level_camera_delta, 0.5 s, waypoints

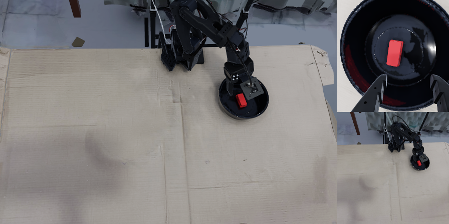R 247 713 406, 34 90 -26, -90 23 -37, 33. Camera 792, 7 91 42, 100 -8 0

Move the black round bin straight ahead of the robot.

R462502492497509502501
